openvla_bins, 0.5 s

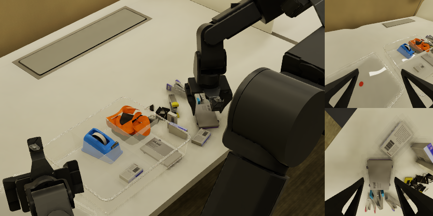R 122 5 1445, 0 78 63, -99 9 -11, 71. L -251 143 1095, -33 -15 93, 93 -23 29, 99. Camera 949, -1 -77 -63

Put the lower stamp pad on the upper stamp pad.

127 135 135 128 128 128 184 128 128 128 128 128 128 253
